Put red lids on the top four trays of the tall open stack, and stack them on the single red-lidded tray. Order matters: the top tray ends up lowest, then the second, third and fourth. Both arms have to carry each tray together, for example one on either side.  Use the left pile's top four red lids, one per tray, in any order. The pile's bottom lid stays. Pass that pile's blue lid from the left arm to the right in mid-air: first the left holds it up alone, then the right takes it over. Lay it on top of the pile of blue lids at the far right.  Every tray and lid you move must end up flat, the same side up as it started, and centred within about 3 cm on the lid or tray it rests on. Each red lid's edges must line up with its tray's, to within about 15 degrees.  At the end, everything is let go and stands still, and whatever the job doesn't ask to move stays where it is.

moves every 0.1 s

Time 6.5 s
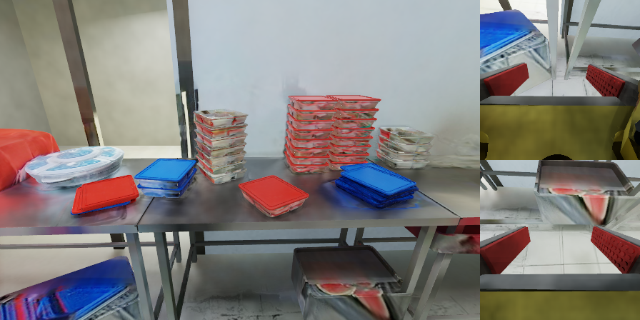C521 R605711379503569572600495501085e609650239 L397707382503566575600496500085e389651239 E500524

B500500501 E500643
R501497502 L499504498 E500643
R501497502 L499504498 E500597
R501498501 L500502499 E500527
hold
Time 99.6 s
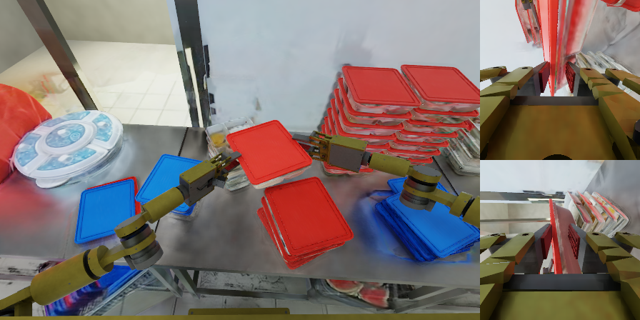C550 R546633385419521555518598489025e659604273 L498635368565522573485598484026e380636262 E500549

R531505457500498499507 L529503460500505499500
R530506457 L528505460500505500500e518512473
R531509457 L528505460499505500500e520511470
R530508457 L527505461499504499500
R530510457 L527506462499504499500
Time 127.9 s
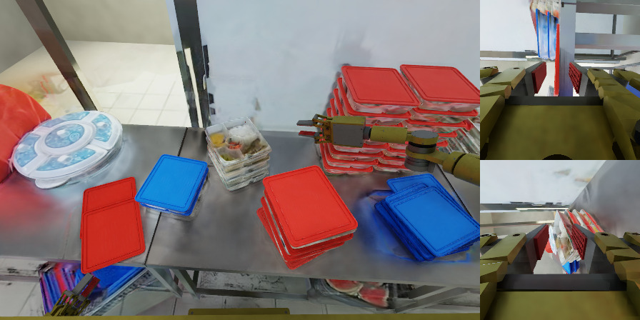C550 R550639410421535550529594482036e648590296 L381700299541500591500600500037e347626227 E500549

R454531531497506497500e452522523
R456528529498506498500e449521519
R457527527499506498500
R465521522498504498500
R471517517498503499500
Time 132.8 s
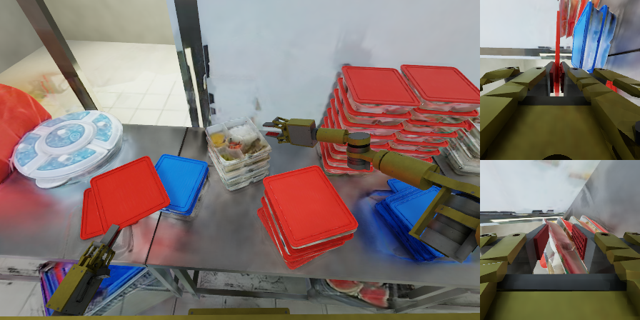C550 R525655427429541558531591474036e616599308 L413656322527496596501600504007e334613224 E500549

L559484511501503499494e529528484
L558485511
L559484511501498499494
L558483511501496499494
L558485515500497499494e562533482
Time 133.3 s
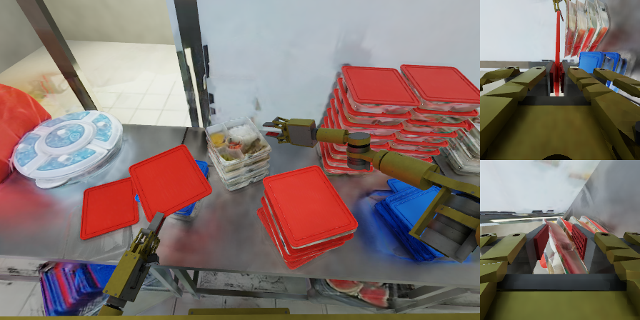C550 R525655427429541558531591474036e616599308 L446648328526494596501600506007e356630217 E500549

L558486520e565529486
L554490527
L553492532499500499494
L549495538499503500494
L544497544499504500494
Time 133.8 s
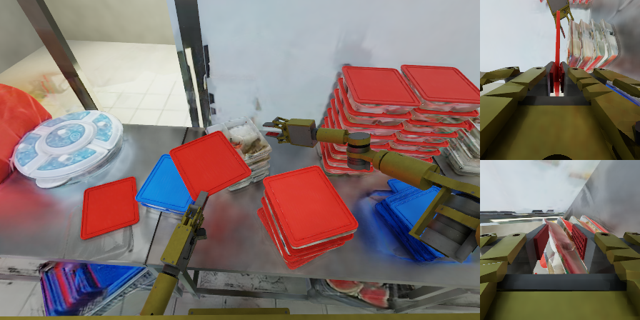C550 R525655427429541558531591474036e616599308 L475645345529496596501600504007e384641222 E500549

L541498548498505500494e539507530
L539499548498505500494e536504533
L533500543499504501494
L529499538499504501494
L521503528499503500494
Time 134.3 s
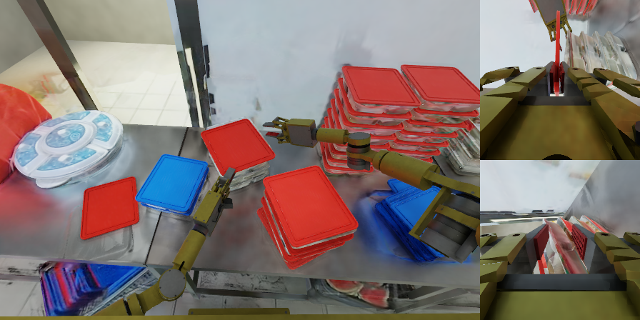C550 R525655427429541558531591474036e616599308 L493647367537500593501600500007e399643239 E500549

L515507521500502500494
L509513512
L504516505
L501512502
L500507501
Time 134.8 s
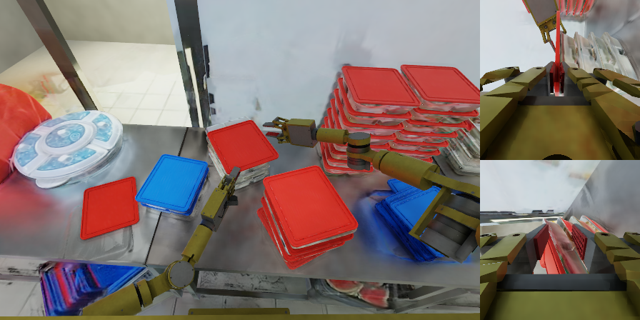C550 R525655427429541558531591474036e616599308 L496653372538500592501600500007e401642247 E500549

L500503500
hold
hold
hold
L499500500500500500520
L499501500500500500520
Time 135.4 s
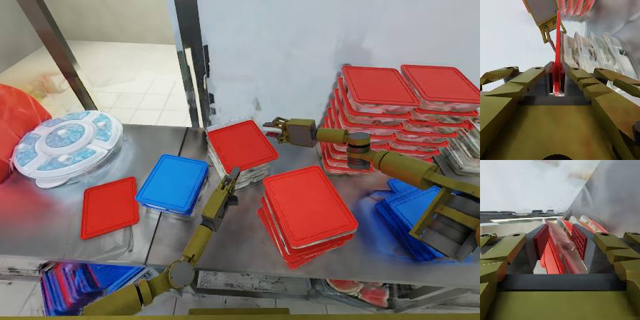C550 R525655427429541558531591474036e616599308 L496653372538500592501600500015e401642248 E500549

L501500498500500500518
L503499495500500501505
L506500488
L508500481
L513500487500503500475
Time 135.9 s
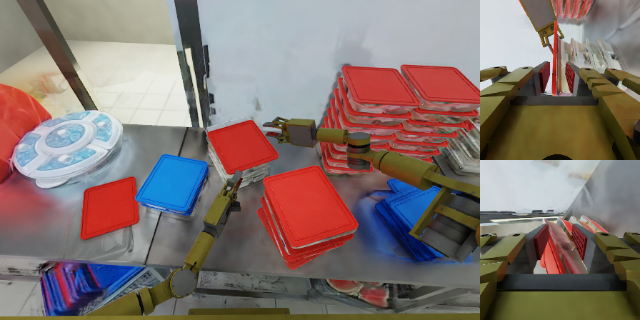C550 R525655427429541558531591474036e615599308 L499655366539501592500600499020e402642246 E500549

L517500495500506500475
L523500504500510500486
Re497504498 L528499512500513500500
Re496504498 L525498512501512501500
L519498511501509501500
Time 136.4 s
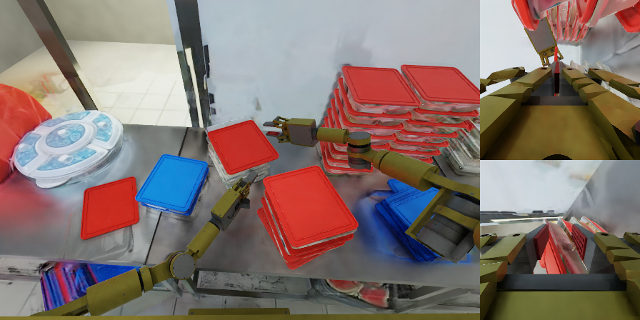C550 R526655427429541558532591475036e615600307 L512654369556501583501600499000e399639258 E500549

L511498509500506501500
L504498507500503501500
L498498511498501502500e504501496
L494498515497500503500e506503489
L491497517496499503500
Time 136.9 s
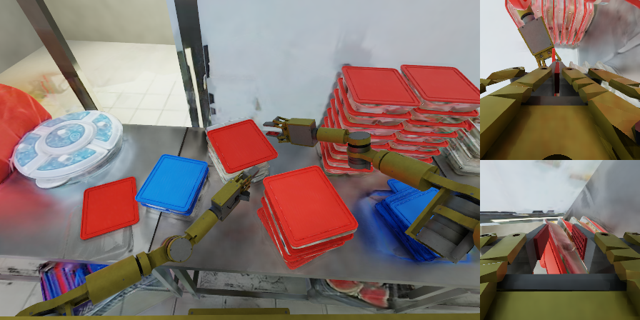C550 R526655427429541558532591475036e615600307 L513655376560506580496600495000e399638261 E500549

L492498517495500504500
L492497516495500502500
L493497513496499501500e518501488
L496498508e511500495
L499499503
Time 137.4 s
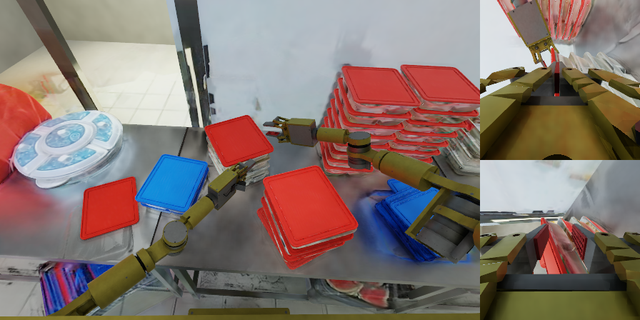C550 R526655427429541558532591475036e615600307 L510654382559513579493599489000e405640256 E500549

L500500496500500501536
L500499489500500501536
L494500481499500500530e481503494
L490500475499500500511e469504496
L477503477
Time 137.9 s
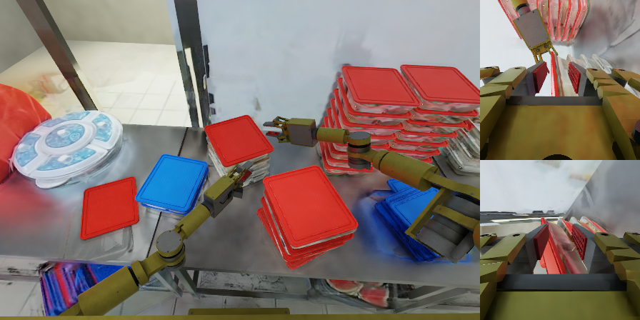C550 R526655427429541558532591475036e615600307 L506653374559514579492599488035e399641251 E500549

L464502484499499501500
L451503485499498502500
L444502483499499501500
L447504493498499502500
L453503503
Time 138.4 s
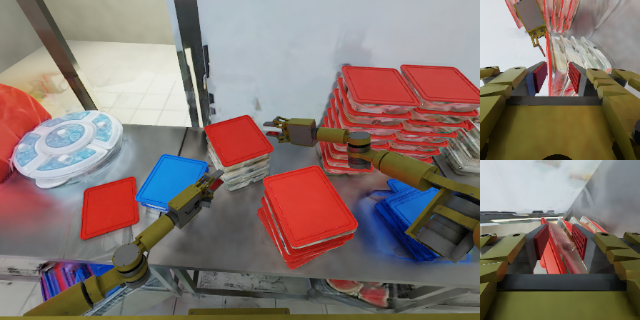C550 R525655427429540558532591475036e615600307 L480655367557518580491598485035e376639244 E500549

L462501518499499501500
L467502531499498502500
L476500544
L480499554500499501500
L484500550
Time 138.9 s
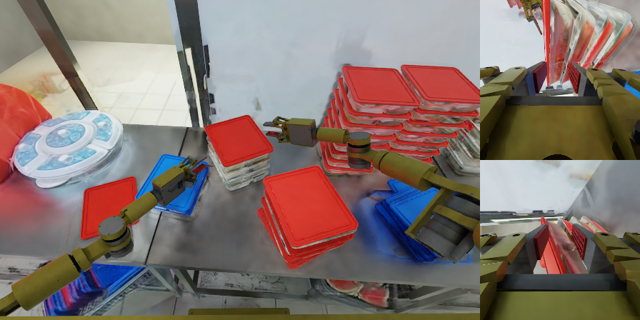C550 R526655427429541558532591475036e615600307 L466656387555520581489598483035e370635255 E500549

L490498542500499501500
R496500499 L500498531e511494525
R492499497 L511498523
R490499496 L513498515
R490499496 L510498508
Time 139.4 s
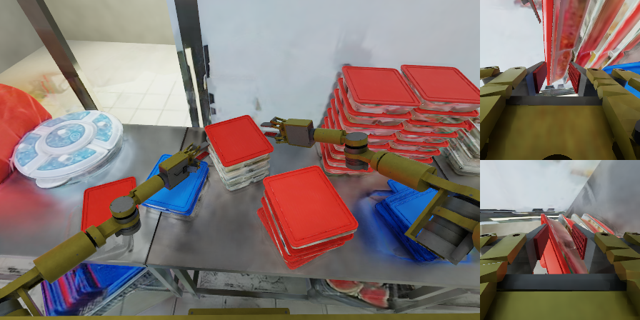C550 R522655426429540558531591474036e615600307 L468656401554521581489598482035e377633266 E500549

R495499498 L505499503
L501499501
hold
hold
R496500498 L504498501e498497506
R492500496 L508498502e501496508
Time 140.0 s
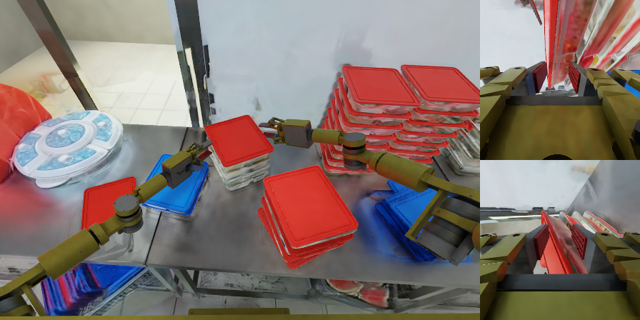C550 R521655425429540558531591475036e614600307 L470655402554521581489598482035e378633267 E500549

R491500496500500500495 L510498503500500501495
R491500496500500499495 L509499504500500500495
R494500497500500500494 L508498502500501500494e511502500
R496500498500500500494 L503500503500500500494
R498500498500500500495 L503500501500500499495
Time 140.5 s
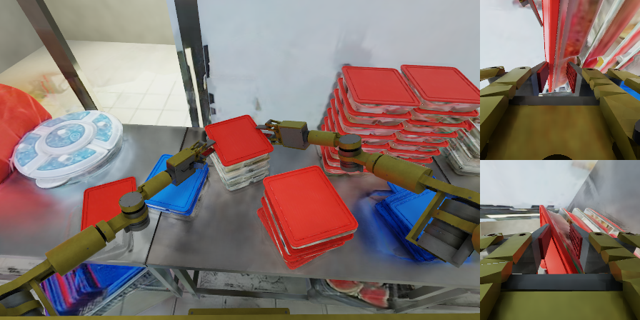C550 R518655424430541559532591474029e614601307 L472655404554521582488598483029e381633269 E500549

R499499499500500500494 L500499500500500500494e498498502
R499499500500500500495 L500500499500500500495e495497504
R499499499499500500495 L501500500500500500495
R499499499499500501507 L501500500500500500507
Re497504498
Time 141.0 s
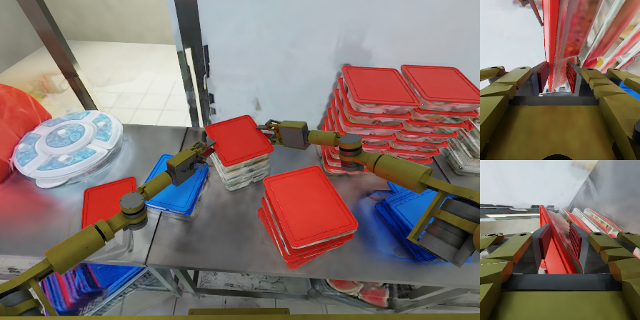C550 R518655424430541559532591474028e615601307 L473655404554521582488598483028e380632270 E500549

hold
hold
hold
hold
R499495499 L501494499e489493508
R500490498 L501490498e482488514
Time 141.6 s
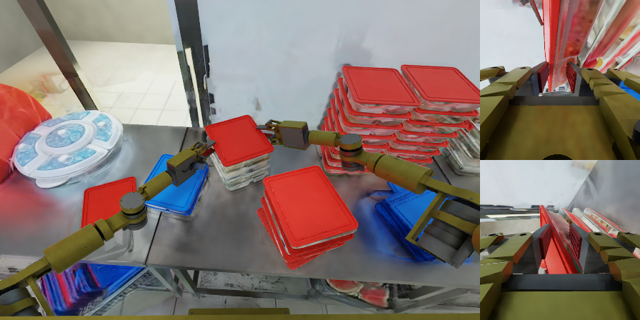C550 R518655424430541559532591474028e616600306 L472655403553521582489598482028e378630272 E500549

R501480494 L502482495
R502472492 L504472493
R504467491 L503466492
R504464491 L504463491500502501500
R506463489e524475502 L507463489e486484512
